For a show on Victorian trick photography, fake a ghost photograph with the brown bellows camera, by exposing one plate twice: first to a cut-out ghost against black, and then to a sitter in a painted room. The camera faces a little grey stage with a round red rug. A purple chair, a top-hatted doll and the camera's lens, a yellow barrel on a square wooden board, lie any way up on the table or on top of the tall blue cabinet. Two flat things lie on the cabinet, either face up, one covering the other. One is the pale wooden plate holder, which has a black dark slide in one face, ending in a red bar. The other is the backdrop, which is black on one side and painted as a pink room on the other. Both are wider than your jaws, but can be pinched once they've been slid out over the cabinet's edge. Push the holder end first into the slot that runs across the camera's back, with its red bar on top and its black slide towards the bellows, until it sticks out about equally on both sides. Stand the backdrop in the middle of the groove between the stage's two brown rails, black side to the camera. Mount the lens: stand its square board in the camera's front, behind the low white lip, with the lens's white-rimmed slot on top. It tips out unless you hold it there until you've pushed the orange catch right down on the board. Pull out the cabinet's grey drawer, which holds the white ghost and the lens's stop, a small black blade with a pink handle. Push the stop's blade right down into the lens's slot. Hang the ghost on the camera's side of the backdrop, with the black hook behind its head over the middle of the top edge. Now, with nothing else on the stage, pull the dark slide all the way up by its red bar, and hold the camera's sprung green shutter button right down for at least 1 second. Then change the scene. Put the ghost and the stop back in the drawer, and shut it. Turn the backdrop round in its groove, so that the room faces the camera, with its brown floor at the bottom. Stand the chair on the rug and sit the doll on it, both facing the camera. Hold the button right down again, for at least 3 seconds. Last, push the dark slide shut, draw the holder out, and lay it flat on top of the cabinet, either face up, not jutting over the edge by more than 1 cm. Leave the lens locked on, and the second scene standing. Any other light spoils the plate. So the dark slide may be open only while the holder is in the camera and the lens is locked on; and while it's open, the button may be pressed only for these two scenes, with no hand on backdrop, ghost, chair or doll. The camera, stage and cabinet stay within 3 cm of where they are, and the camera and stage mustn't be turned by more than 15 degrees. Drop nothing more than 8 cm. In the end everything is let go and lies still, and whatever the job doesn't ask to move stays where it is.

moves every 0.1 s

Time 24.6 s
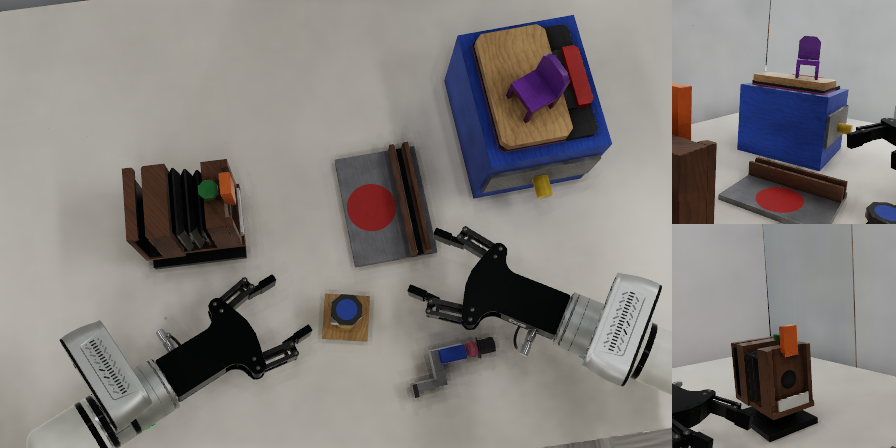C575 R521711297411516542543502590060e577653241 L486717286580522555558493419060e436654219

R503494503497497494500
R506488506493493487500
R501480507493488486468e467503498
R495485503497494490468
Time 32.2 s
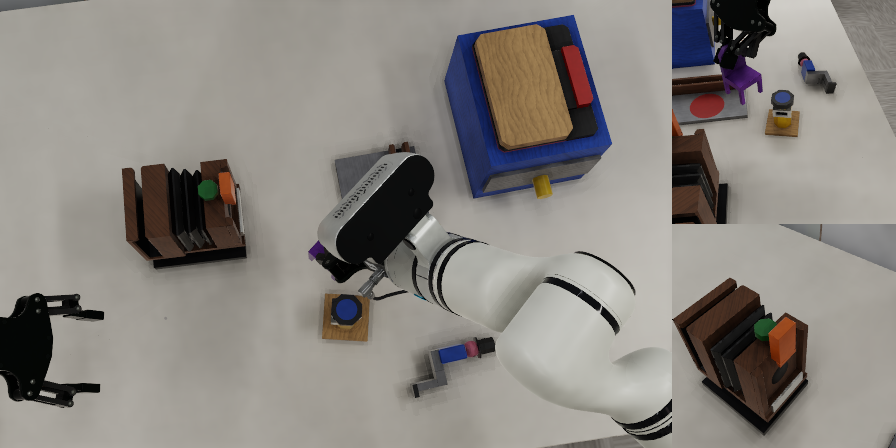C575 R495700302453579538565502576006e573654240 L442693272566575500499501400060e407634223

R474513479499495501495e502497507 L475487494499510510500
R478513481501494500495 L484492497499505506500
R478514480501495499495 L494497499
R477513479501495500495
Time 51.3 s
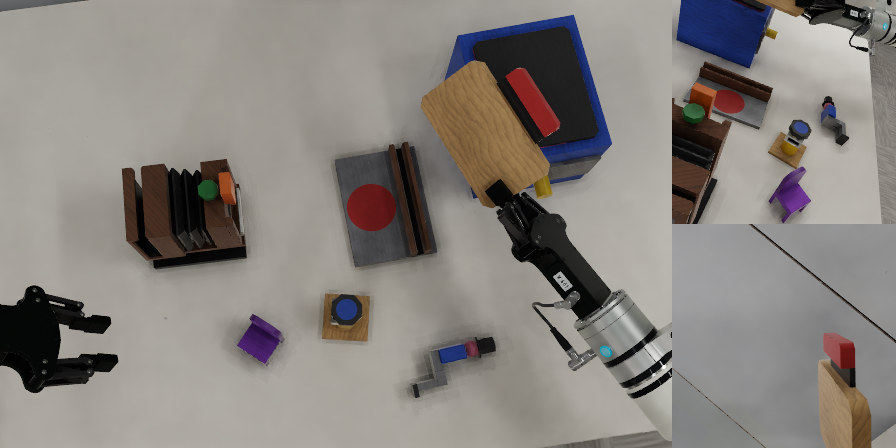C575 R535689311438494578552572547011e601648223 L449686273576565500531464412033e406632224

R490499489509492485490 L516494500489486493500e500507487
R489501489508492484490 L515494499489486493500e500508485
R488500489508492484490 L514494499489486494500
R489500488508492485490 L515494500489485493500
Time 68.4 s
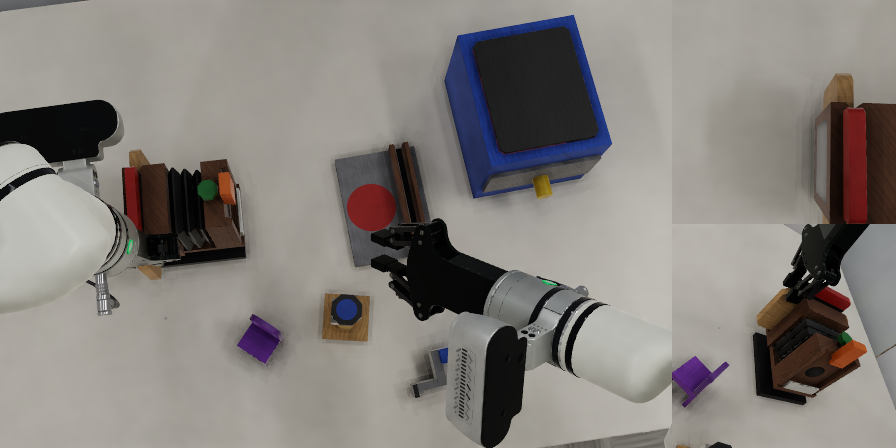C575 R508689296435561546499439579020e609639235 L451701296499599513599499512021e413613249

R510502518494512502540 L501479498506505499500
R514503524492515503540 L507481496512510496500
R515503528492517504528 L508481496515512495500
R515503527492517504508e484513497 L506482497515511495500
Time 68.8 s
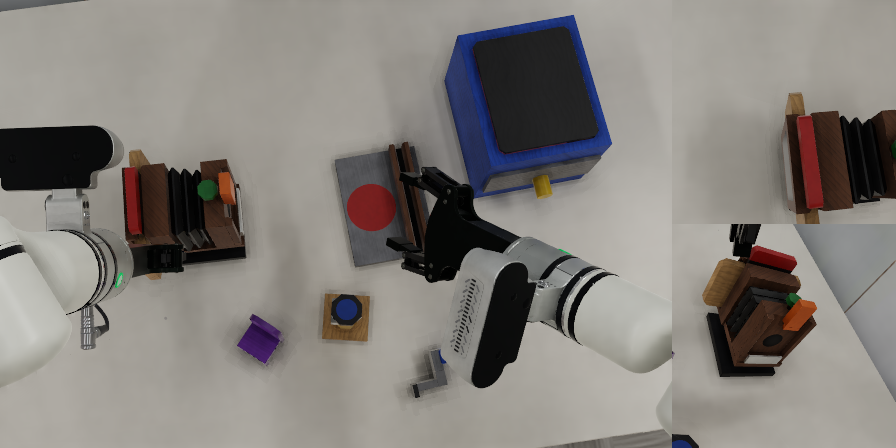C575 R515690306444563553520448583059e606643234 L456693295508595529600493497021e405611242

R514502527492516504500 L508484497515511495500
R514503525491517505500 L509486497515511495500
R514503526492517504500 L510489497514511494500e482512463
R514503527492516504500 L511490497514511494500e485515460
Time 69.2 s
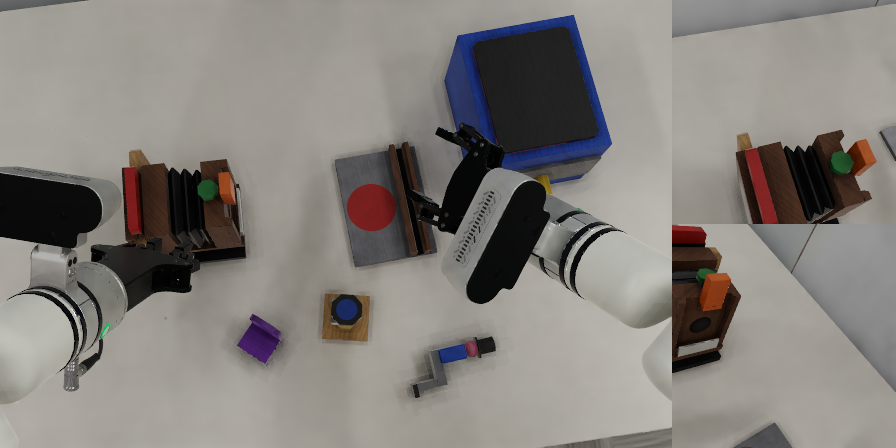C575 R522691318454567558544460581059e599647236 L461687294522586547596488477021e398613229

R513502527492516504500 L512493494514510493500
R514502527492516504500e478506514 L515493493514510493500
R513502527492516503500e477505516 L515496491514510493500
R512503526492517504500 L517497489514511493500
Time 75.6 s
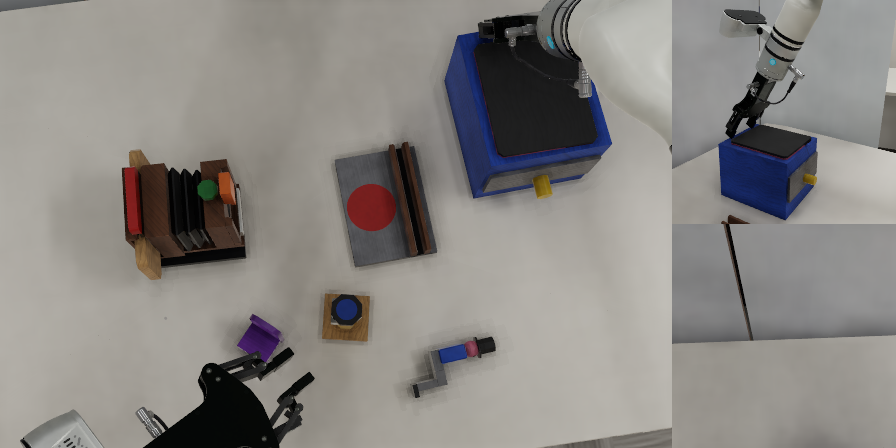C575 R547700359492587549599500515059e574632269 L490679267573533560563500423021e397623188

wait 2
R500501496501499500500
R500501492
R502503488
R502502487500499500500
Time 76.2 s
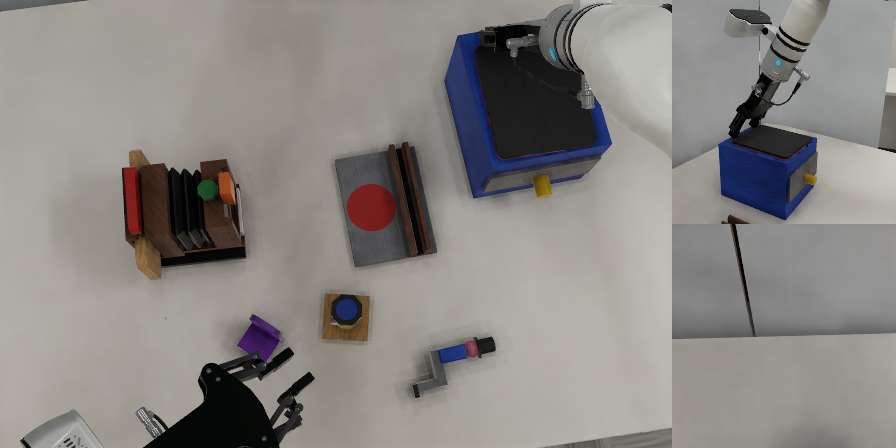C575 R547699356492586550599500516059e576634267 L490679267573533560563500423021e397623188

R503503486
R503503485499499500500
R502502485
R502502486499499500500
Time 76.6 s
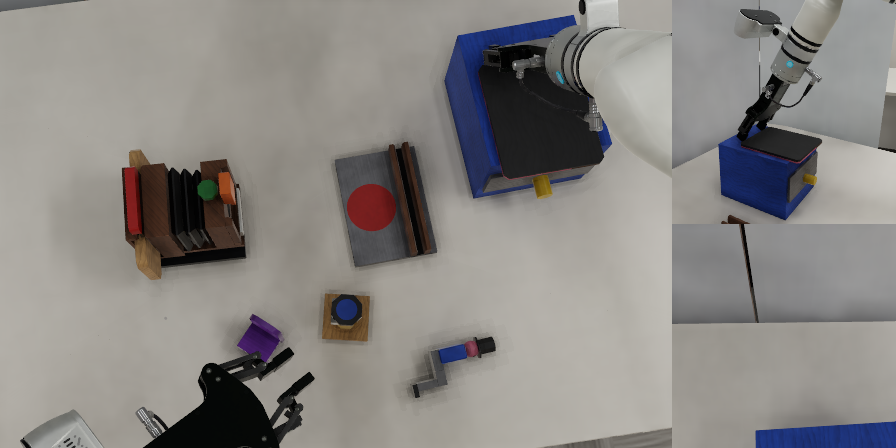C575 R547699351491586550598500518059e578637264 L490679267573533560563500423021e397623188

R501490494
R500477501
R499479505
R500491503
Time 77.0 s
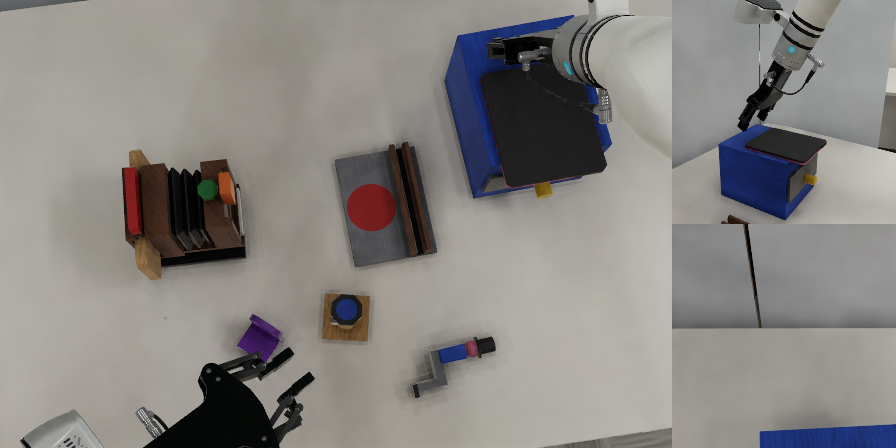C575 R547694350491586549598500519059e579636265 L490679267573533560563500423021e397623188

hold
hold
hold
R503492495503503507500
R506485489505506513500
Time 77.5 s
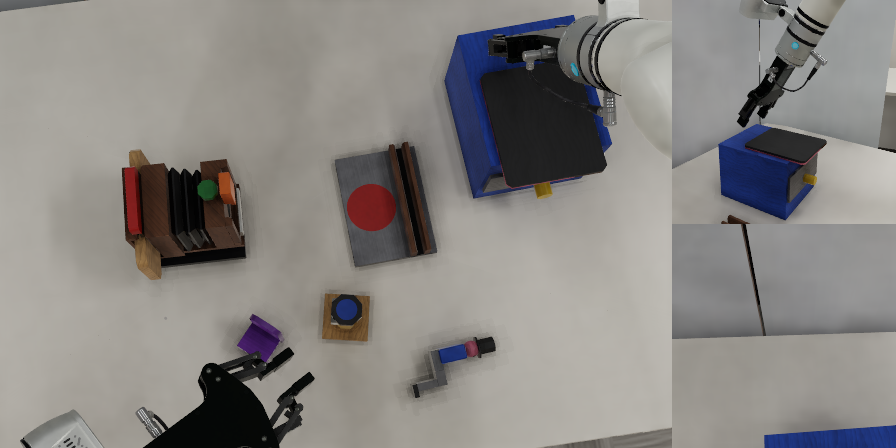C575 R548691349486584552598506516059e582638262 L490679267573533560563500423021e397623188

R510486483505507516500
R508487481505507516500
R506489480505507517470
R504491480505507517470
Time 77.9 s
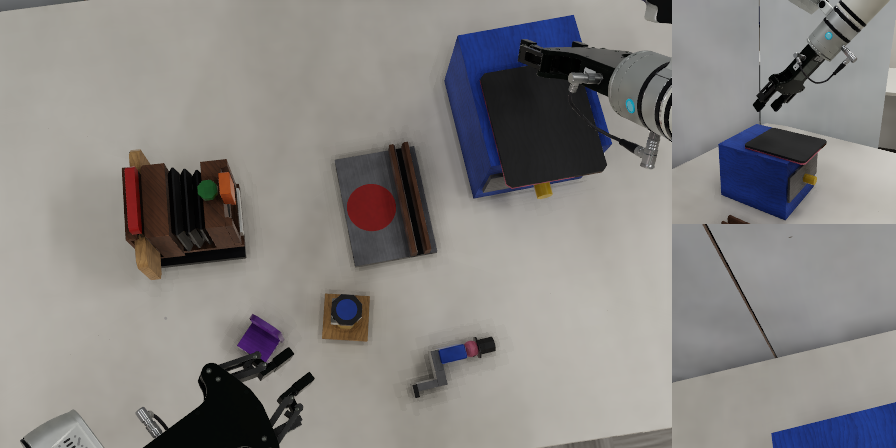C575 R550684343473575561596528508041e588646248 L490679267573533560563500423021e397623188

R504493479505508517480
R503494478504508517500
R502496477504508517500
R502497478504508517500
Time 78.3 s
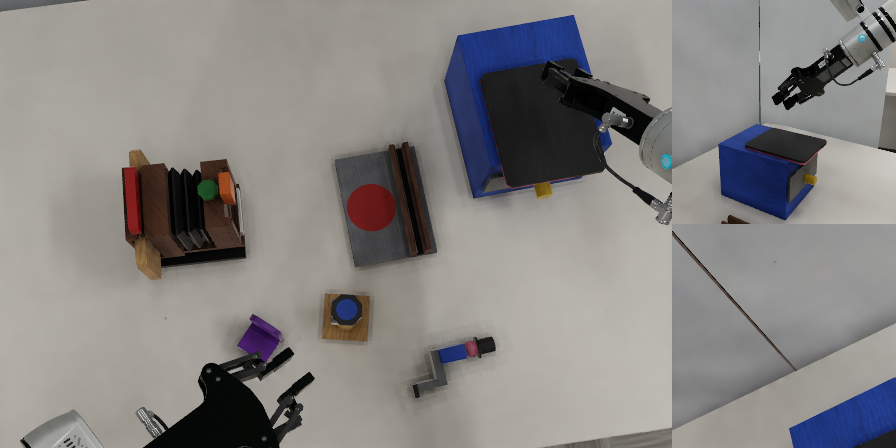C575 R552681334464563569587550501030e588653231 L490679267573533560563500423021e397623188

R502500477504508517500
R503500478504508517500e499503450
R504502478504509518500e501499450
R507504479504509517500
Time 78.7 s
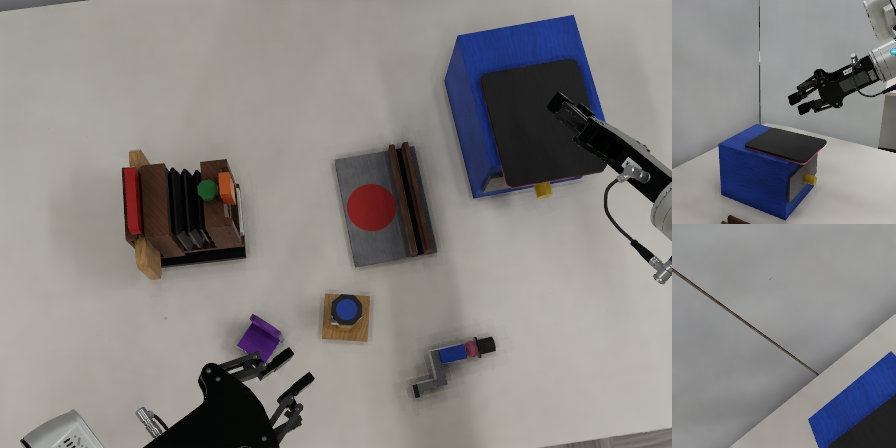C575 R552681326458548577572569496030e586654212 L490679267573533560563500423021e397623188

R507507479504509517500
R504508479503509518500
R506510481503510518500e500489465
R506511482503509518500e502489470
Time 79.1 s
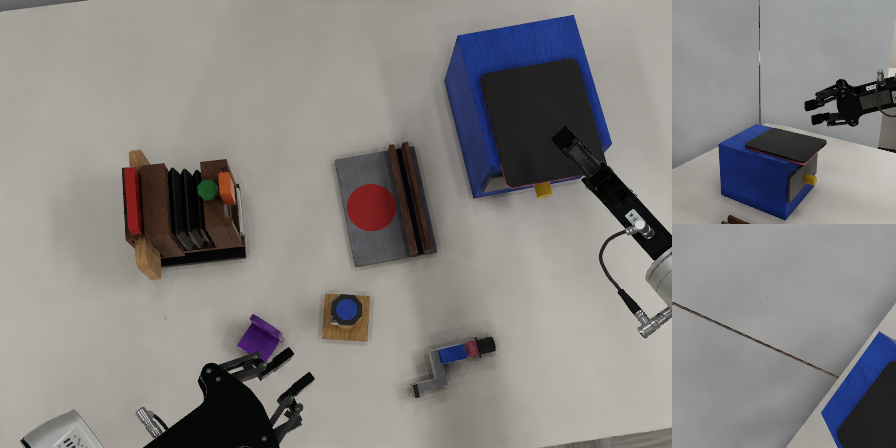C575 R553684318456533584553584495030e582652197 L490679267573533560563500423021e397623188

R513516482502509517500
R511516484503510518500
R506515486503509520500
R505515488504508520500e481503502
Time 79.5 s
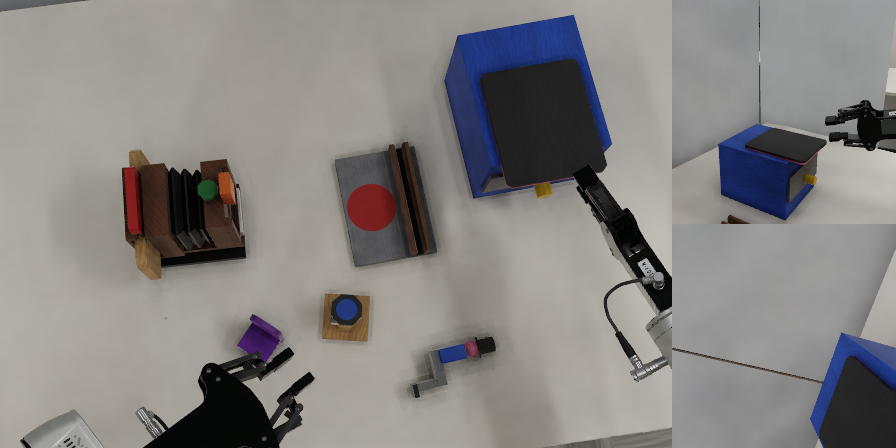C575 R557691311460519590532595494030e574652193 L490679267573533560563500423021e397623188

R505516490504507518500e496503507
R507515493503506516500
R505511495503505512500
R503508497503503509500
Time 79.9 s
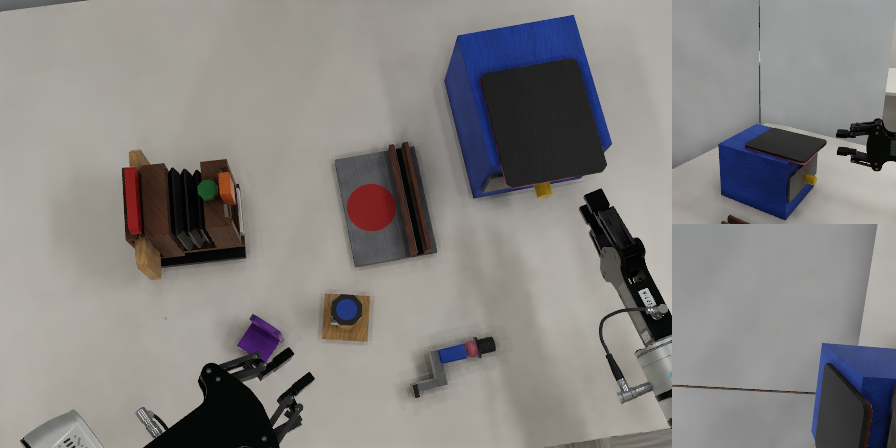C575 R560697308465508593513599497030e573654196 L490679267573533560563500423021e397623188

R502508498502502508500
R503506499501502506500
R501505500501502505500e510501507
R502504500501502504500e512501507
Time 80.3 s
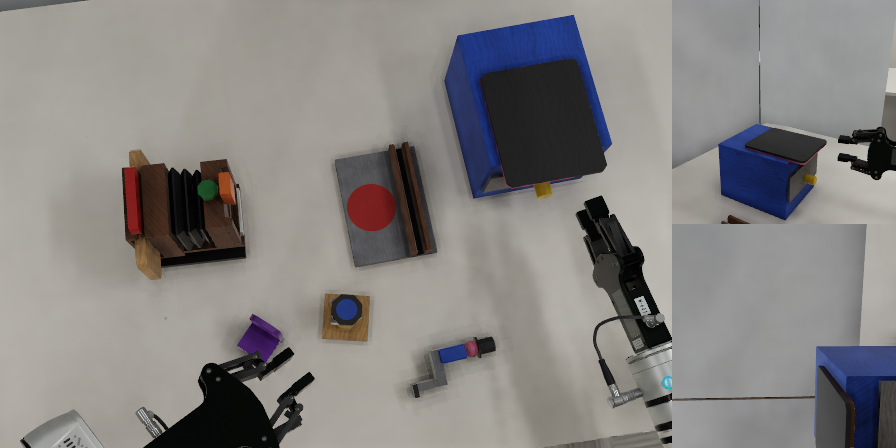C575 R561699308468503595504600498030e575655200 L490679267573533560563500423021e397623188

R505505499501501504500
R504505498501501504500
R501504499501501503500
hold
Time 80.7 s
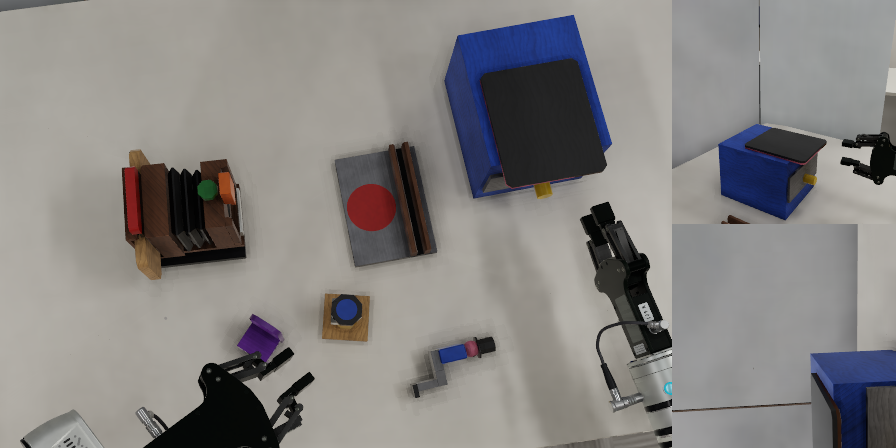C575 R563701307469501595500600499030e577655203 L490679267573533560563500423021e397623188

hold
hold
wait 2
R495499515
R492499526
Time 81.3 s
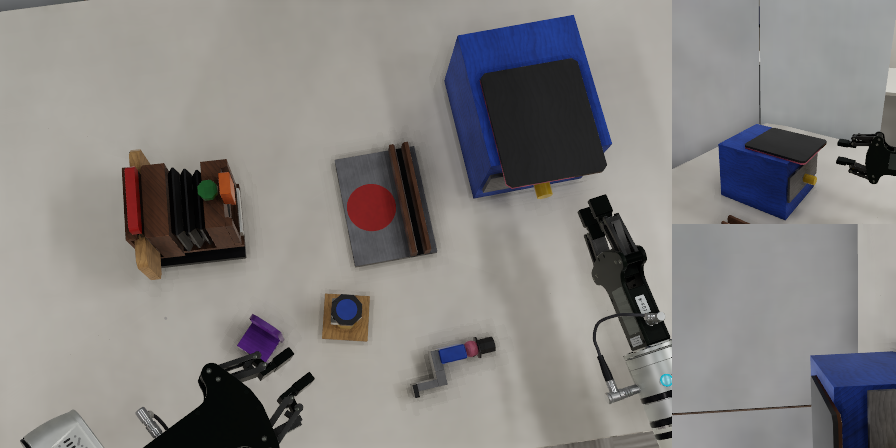C575 R562701311469501595500600499030e576656206 L490679267573533560563500423021e397623188

R490498525
R492500520
R494501517
R494500515e506501513
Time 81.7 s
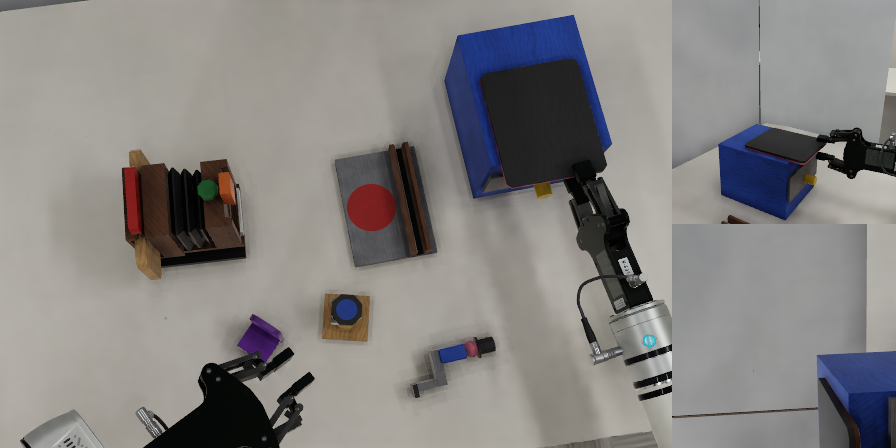C575 R558701319469500595499600500030e576657211 L490679267573533560563500423021e397623188

R497500508e507500508
R501500506
R500501506
R498501504500499500471
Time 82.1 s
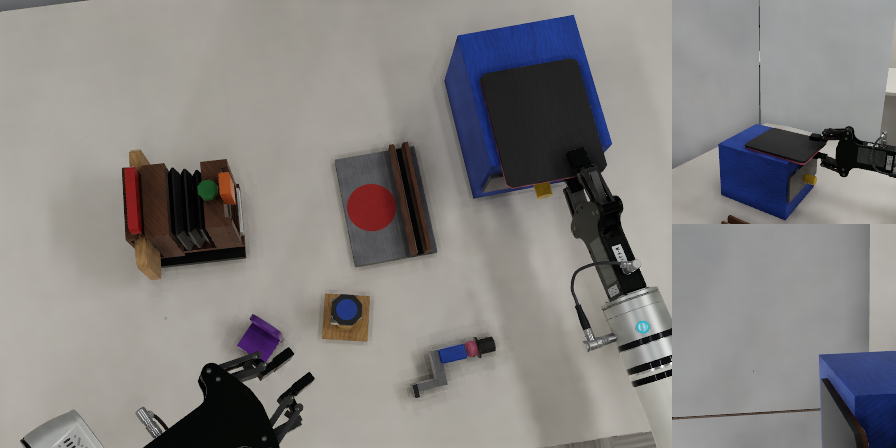C575 R557701321469500595499600500024e577657213 L491679267573533560563500423021e397623188

R500501502500500500471
R501500501500500500483
R501500500500500500494
R501501500500500500494
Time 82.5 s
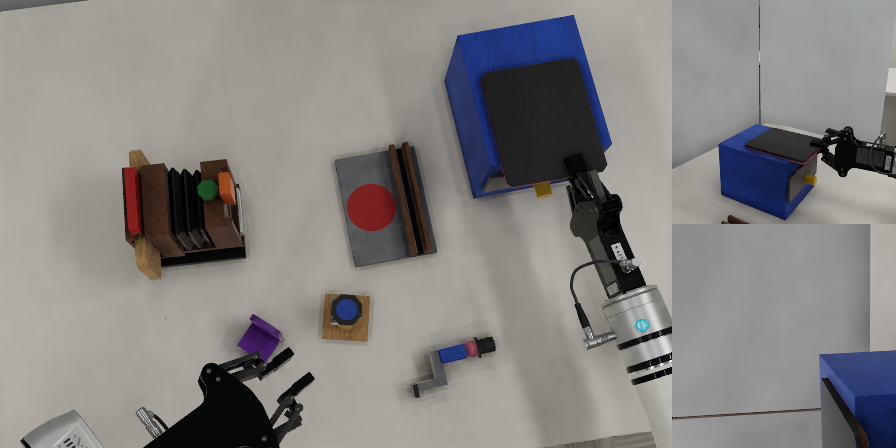C575 R557701322469500595499600500007e577657214 L491679267573533560563500423021e397623188

R501501500500500500494
R500493500
R500486500
R500490498
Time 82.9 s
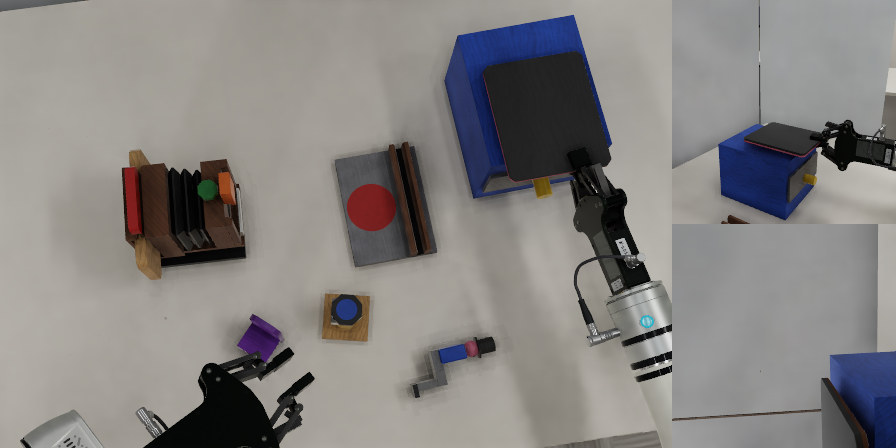C575 R558697322469500595499600500007e578657211 L491679267573533560563500423021e397623188

R500499498e505499496
hold
hold
hold
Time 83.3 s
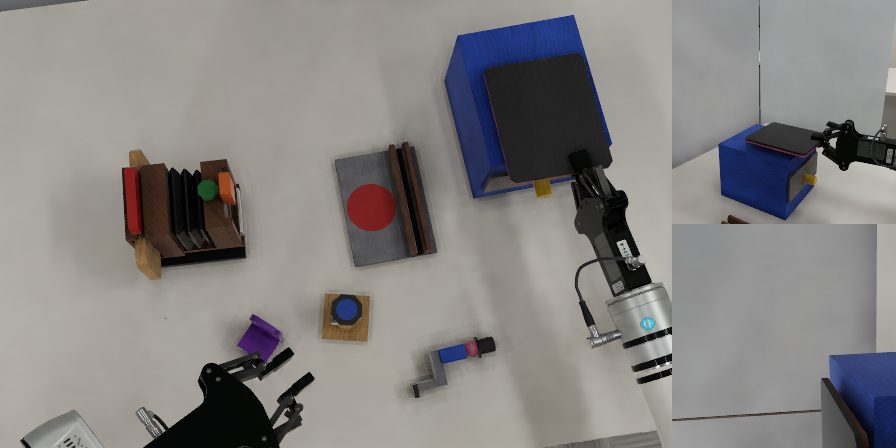C575 R558698322469500595499600500007e579656210 L491679267573533560563500423021e397623189

hold
hold
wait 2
R486497493500497500494 L499502503498498495500
R473495486500494500494 L497503505496496491500
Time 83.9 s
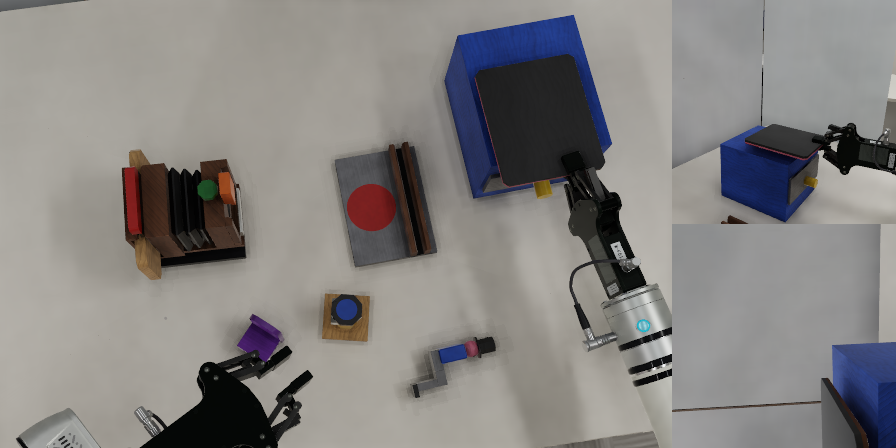C575 R554697320466500594499600500007e579656209 L490679268573531561565495424021e397623189

R468496483500493500494 L497503506495496490500
R480498489500496500494 L499500504497497493500
R479497489500495500494 L499500503497497493500
R473496485500494500494e507497490 L499501503496496490500
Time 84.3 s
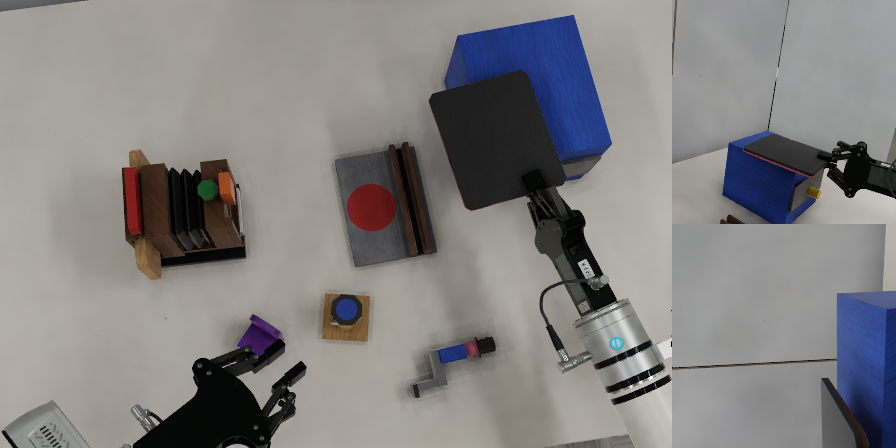C575 R543695314458499591499600501007e578656205 L489680269574525563567483428021e398625190

R468496482500493499494e507496489 L498502504495496489500
R485498490499497500494 L499500503497498493500
R483498489499496500494 L499499502497497493509
R473496485500494500494 L499500502495496490508
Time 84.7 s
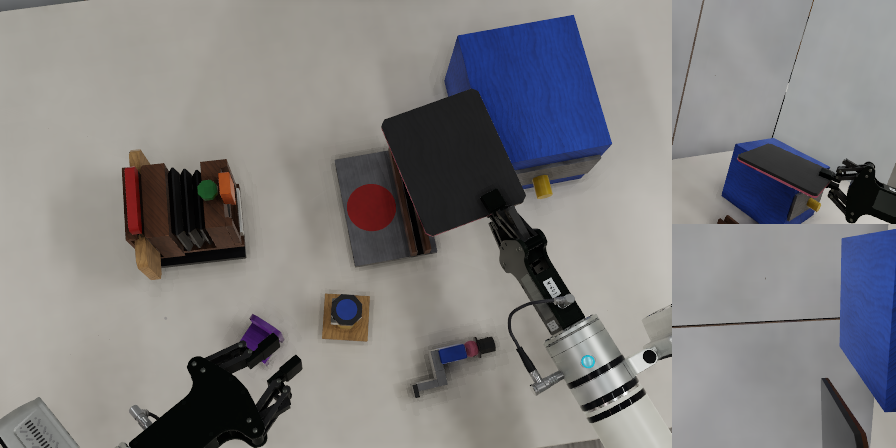C575 R533693309451500587499600500007e579654202 L488680271573520565568471432025e399627191

R468495483500492499494 L499501502495496489506
R480498489500495500494e507498497 L500500502497498493500
R480497489500496500494 L500499502497497493500
R476497487499495500494 L499500502495496491500
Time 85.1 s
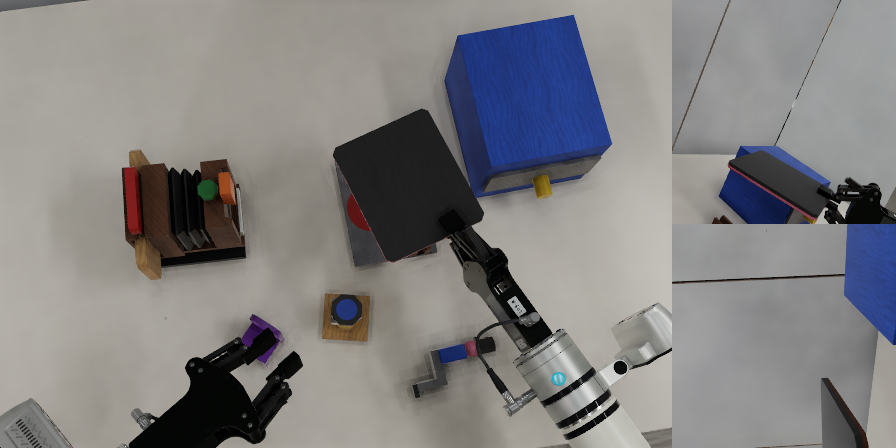C575 R522692303444500583500600500007e580654200 L487680271572515567567459438028e400629192

R468494483500493500494 L499501502494496489500
R480497489500495500494 L499500501497498493500
R479497489500495500494e505499501 L500499501497497493500
R472496486500494499494e505499501 L500499501495496491500
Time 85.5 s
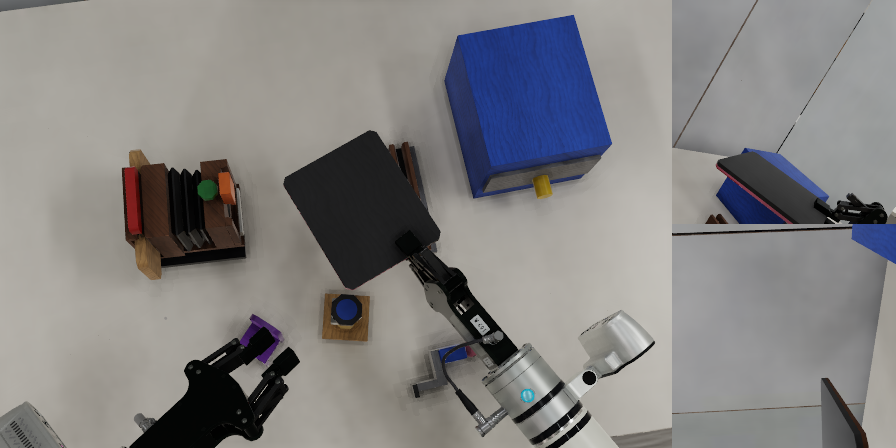C575 R511690297437500578500600500007e581653199 L486680272571511570564448443029e401631192

R469494484500493500494 L500501501494496490500
R481497490500496500494 L500500501496498493500
R493500496 L500500501495496490500e509509492
L499500502492494485500e512512489
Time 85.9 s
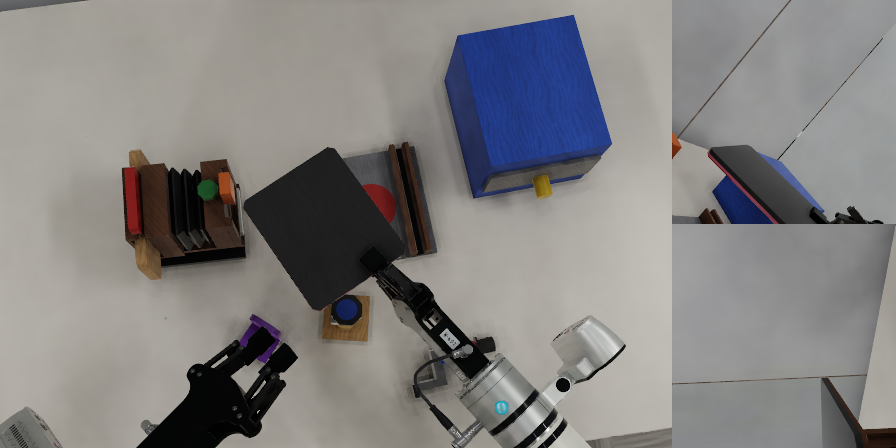C575 R505689294433500574500600501007e581653199 L486680272568507573558434452029e404634190

L500501502491494484500
Re508500505 L500500503492494484500
Re509500505 L501501502491493484500
L501502503490493484500
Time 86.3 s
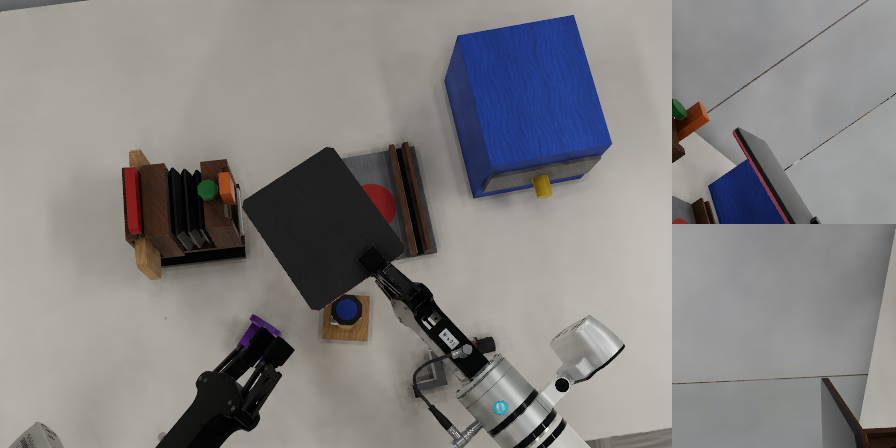C575 R505689294433500574500600500007e582653200 L486681273562501578544417466029e409638188

L501503504490493483500
L501504505491493484500e517512490
L503505505491493484500e519512489
L503507506491493484500
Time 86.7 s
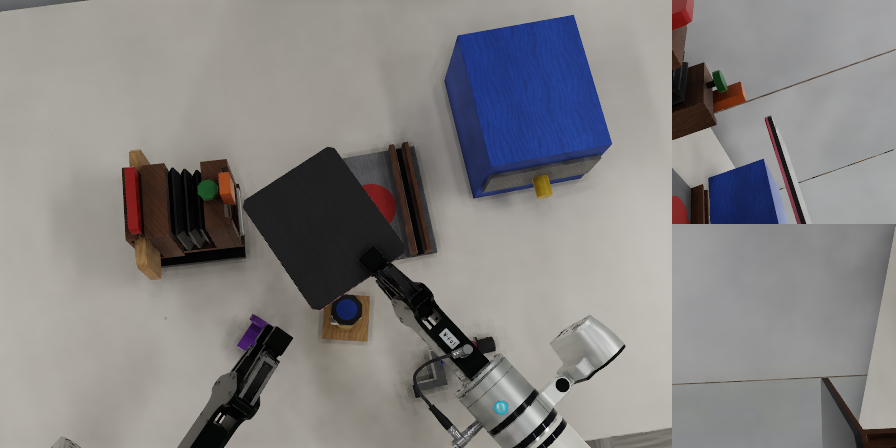C575 R505689294433500574500600500007e583653200 L486683275554499584526405482029e414643185

Re507500505 L503509509490493484500
Re508500506 L504509510491494486500
L503506507494496491500
L503506505496497493500e513507495
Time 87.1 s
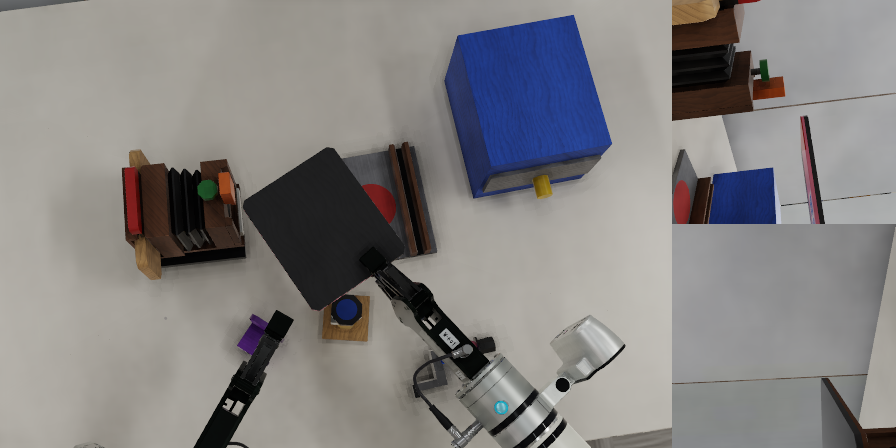C575 R505689294433500574500600500007e584653202 L487686279548499588510401494029e419646185

L502506505497497494500e513506495
L503506505497497496500
L502504505497498496500
L501504505497498495500
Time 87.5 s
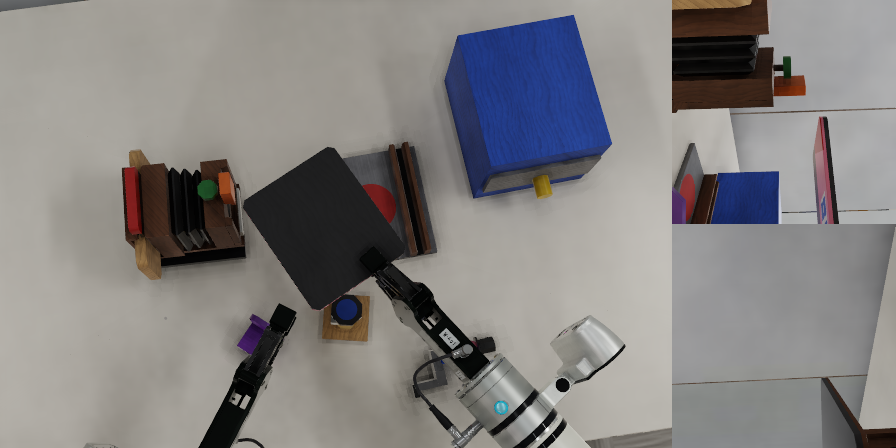C575 R505689294433500574500600500007e585653202 L487688280545500589504400498029e423648185

Re506500505 L501505505498498495500
Re507500506 L502503505498498496500
L501501503e507502497
Le505501496
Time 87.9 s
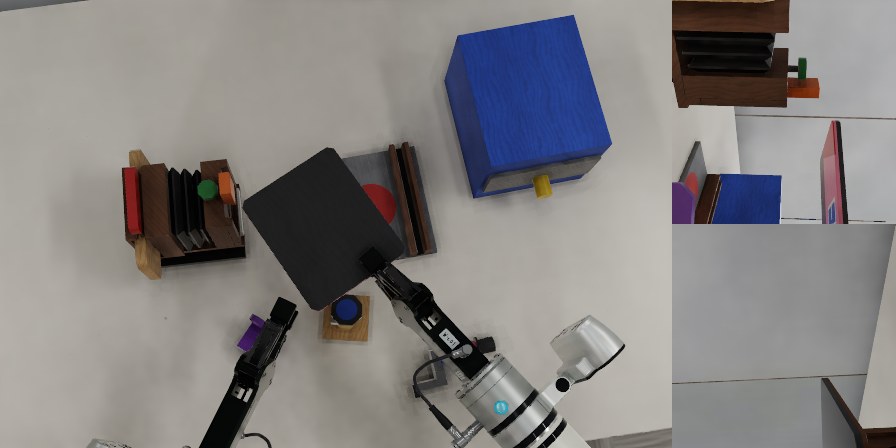C575 R505689294433500574500600500007e586653203 L487689282543500590500400500029e425649185

hold
hold
hold
hold
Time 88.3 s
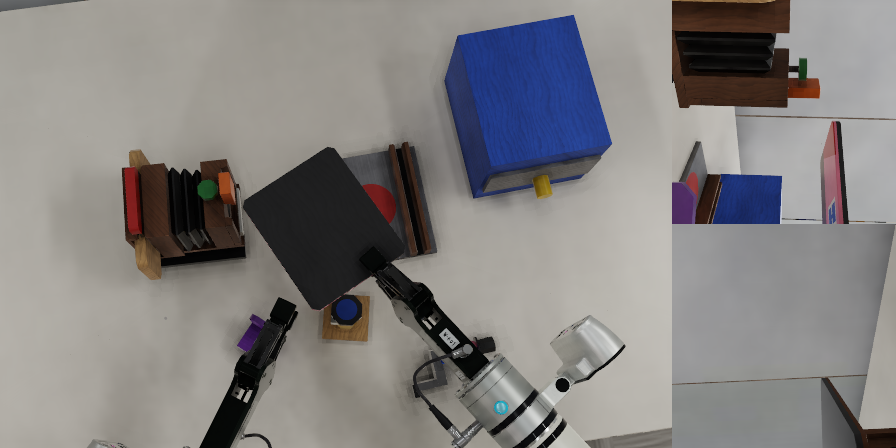C575 R505689294433500574500600500007e586653203 L488689282543500590499400501029e425649184

hold
hold
L504501507
L507501513
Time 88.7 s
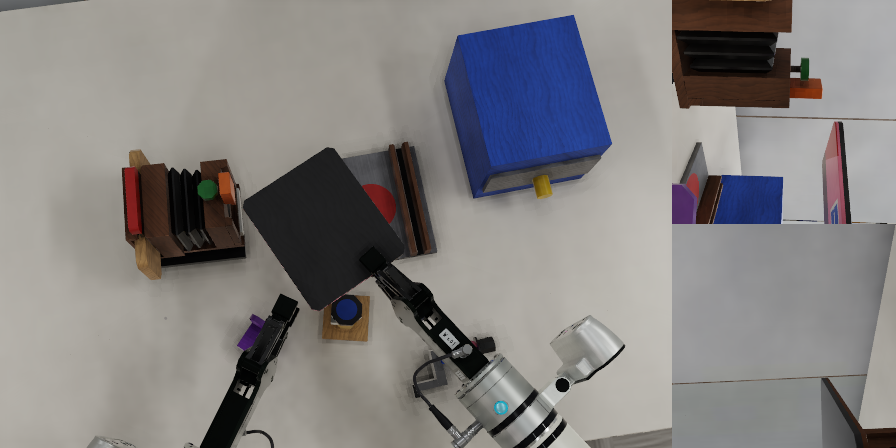C575 R505689294433500574500600500007e586653203 L488690283543500590500400501029e426650185

L508500514501500499500
L506500511
L505499509
L504499508
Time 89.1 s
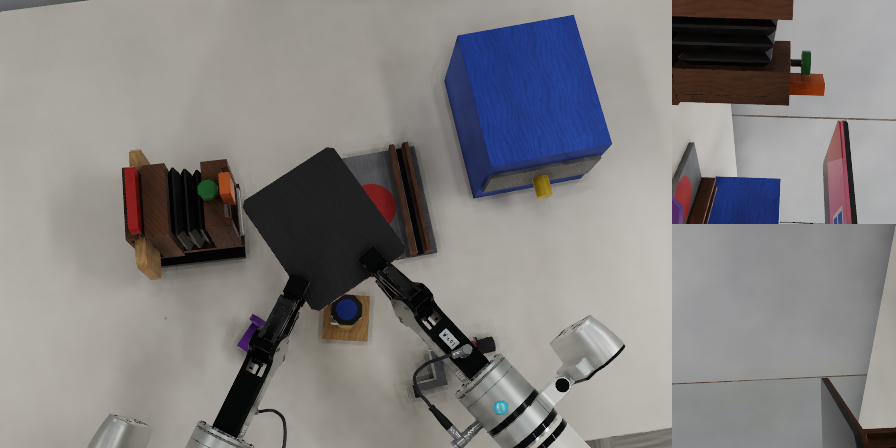C575 R505689294433500574500600500007e586653203 L491689287543499590499400500029e428652188

L503500507
L503500506
L503500506
L503500506
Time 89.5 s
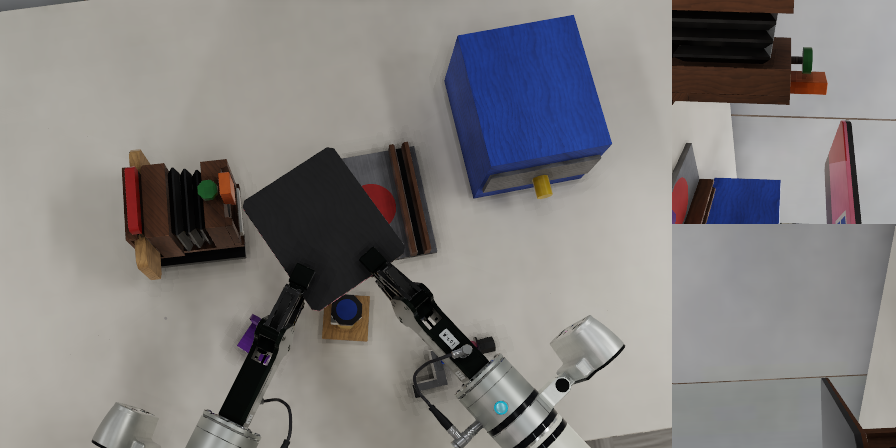C575 R505689294433500574500600500007e586653203 L492689290543499590499400500029e429652190

L502500505
L501500502500500500472
L500500501500500500472
L500500501500500500483
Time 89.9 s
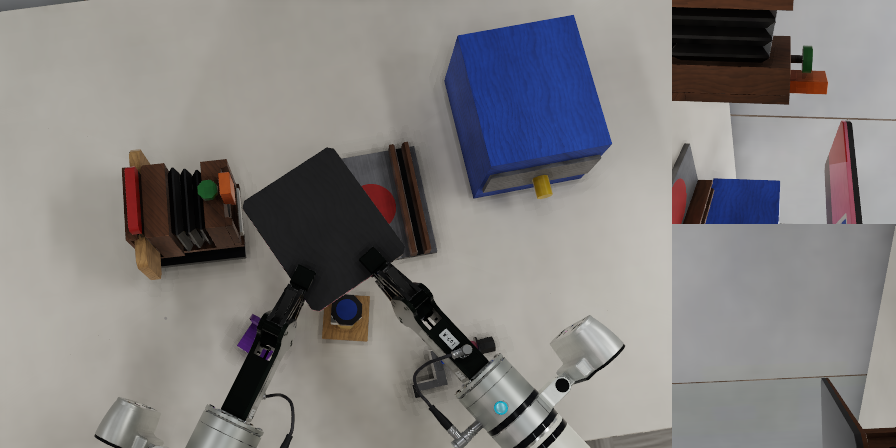C575 R505689294433500574500600500007e586653203 L492689291543499590499400500007e429652190

L500500500500500500495
L500500500500500500495
L500500500500500500495
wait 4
R500500500500500500514
R500500500500500500510
R500500500500500500508
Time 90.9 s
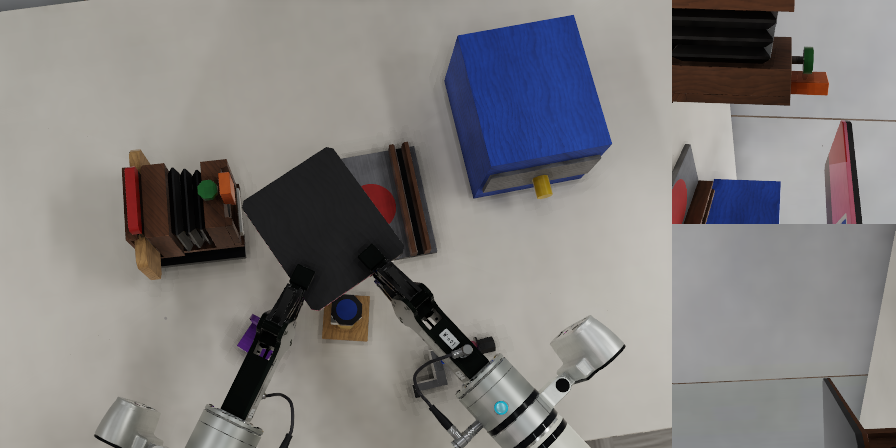C575 R505689294433500574500600501016e587653203 L492690291543499590498400500007e429652190

hold
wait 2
R509500489
R519500479
R526503473 L500500500502504505495
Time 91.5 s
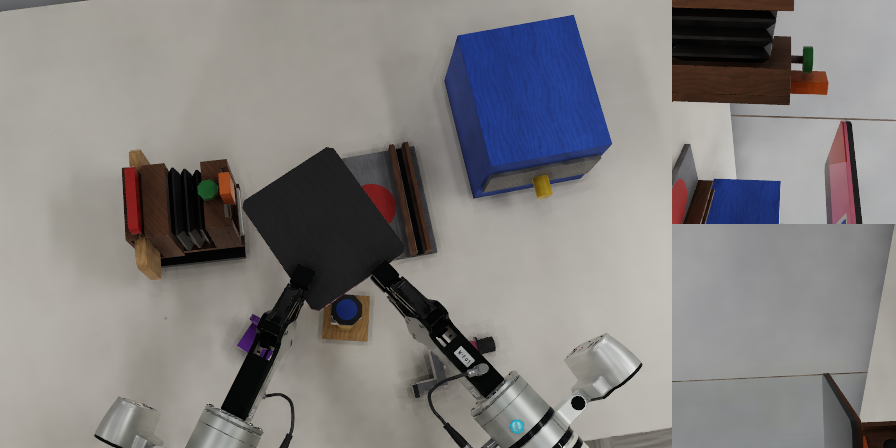C575 R509688289433499574500600501016e589651200 L492690291544500590500400500007e428652191

R527503472 L500500501505508510494
R521502478 L499500501505508510494
R511500489505496494500 L499500501505509511494
R503497496510492489500 L499500500506510514494
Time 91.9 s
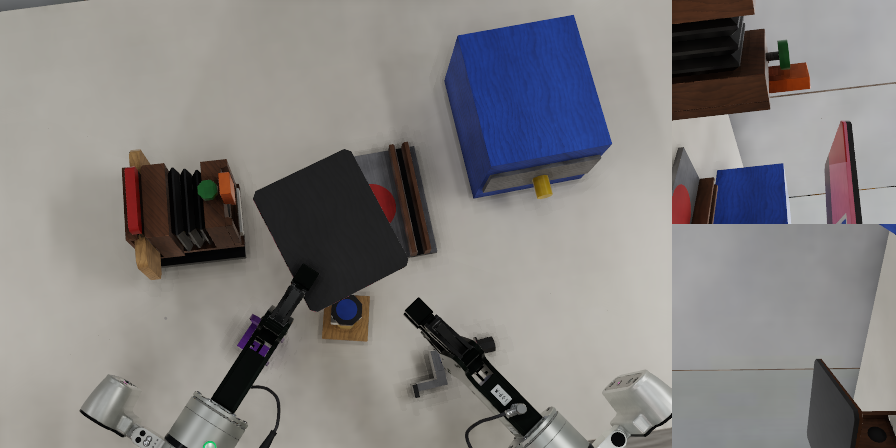C575 R515688281430499572505600505016e595648197 L493690291555501584514401492007e422650196

R501496499512490487500 L499500500507511516494
R501497499512490487500 L499500500507512516494
R502496500512490487513 L499499501507512516494
R502496501512490487513 L499499500507511516494
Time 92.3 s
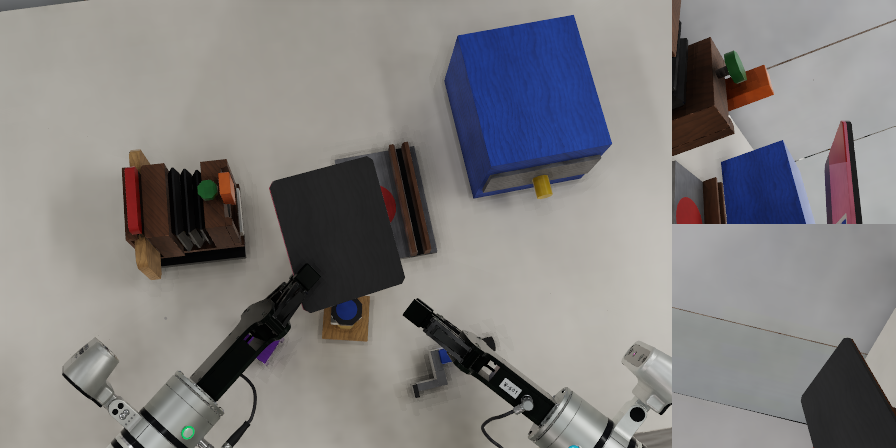C575 R515686281421501561520595524024e602646202 L493690291567507574533408479007e414645202

R501496501512490486508 L499499500507511515494
R501496501512490486500 L499499500507512515494
R501496501512490486500 L499499500507512516494
R502497501512490485500 L499499499508511516494
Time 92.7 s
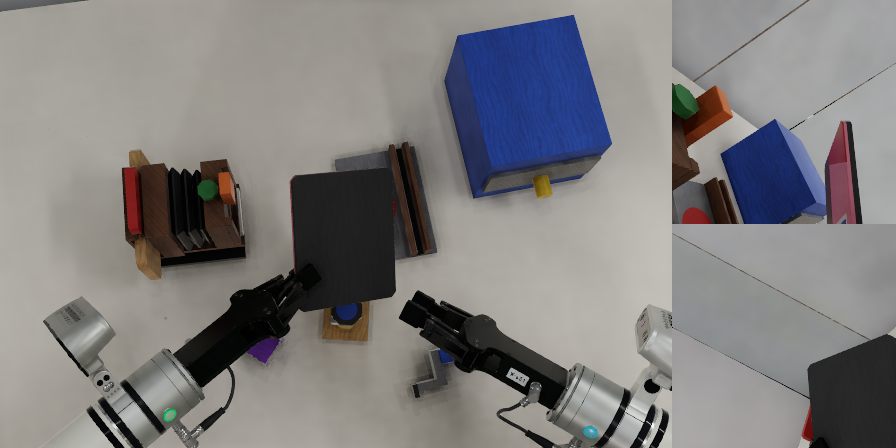C575 R515684281414507550532584543028e609642209 L493689290576516564547420464007e407638209

R501496501512489485500 L499500499508511516494
R502496502511489486500 L499500499507511516494
R501496503511490486500 L499499500507511516494
R501496504511490485500 L499499499507511516494
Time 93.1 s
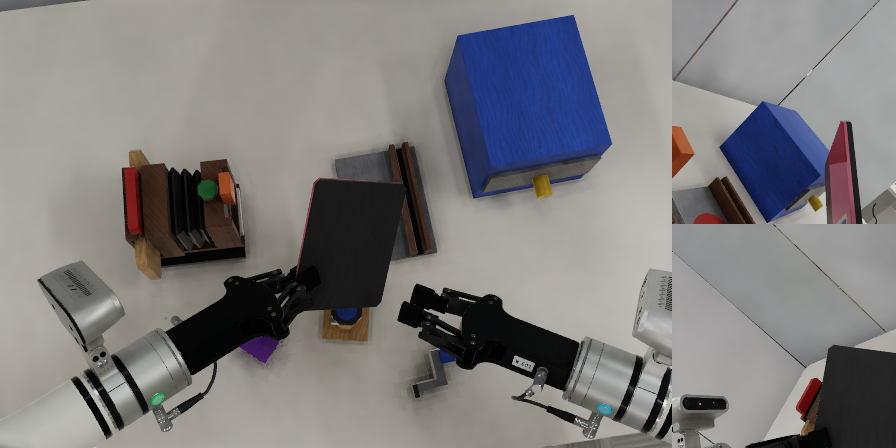C575 R514682282409518538539569561028e616636217 L494689290580527553556436448007e402630217

R501496503511490485500 L499499499507511516494
R501497503511489485500e513481523 L499499500508512516494e492472525
R500498503511489485500 L498499500508512516494e494472526
R500497505512489485500 L498498502507511515494
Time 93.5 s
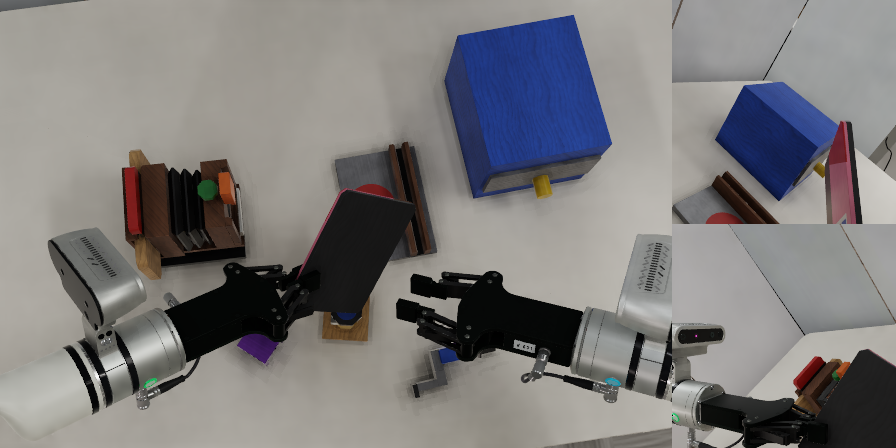C575 R514681283409531528541551576028e621627227 L494689289581540543559455433007e399620226

R500497504511489486500 L499499501508511516494
R501497505511489486500 L499500501508511516494
R500498505511489485500 L499499500508511516494
R500498506512489485500 L498499501508510516494
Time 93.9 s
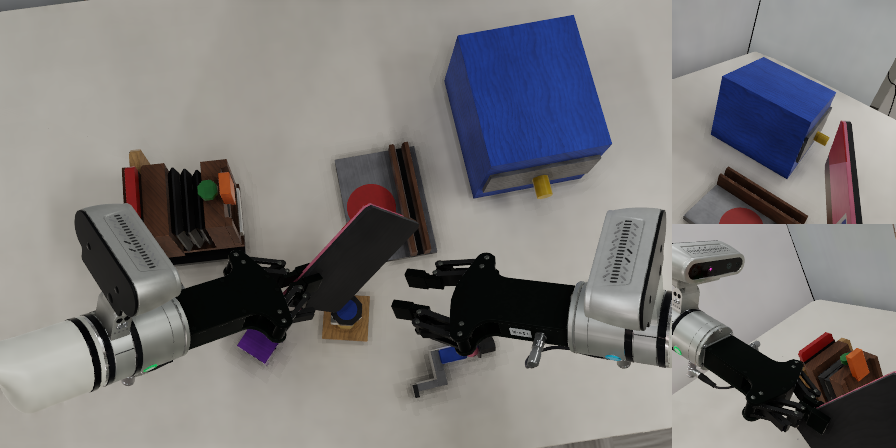C575 R513680283413545520536531588028e623616241 L494689289576554536555475420007e400610234

R500497507512488486500 L499499502507510514494
R500497507511488486500 L499500502507510514494
R499497508512489486500 L499499502507510514494
R498497509513489486500 L500498501507509513494
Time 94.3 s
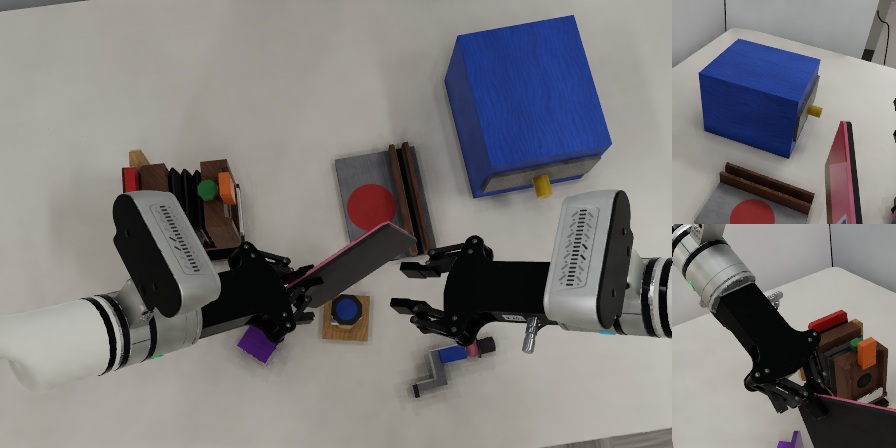C575 R513680284421559514526512596028e618601256 L494690289569565531547493412007e403600242

R497498509512488486500 L499499503507509513494
R496497510512488487500 L500500502507510513494
R495497509513488487500 L500500503507510513494
R494498508513488487500 L500500502507509513494
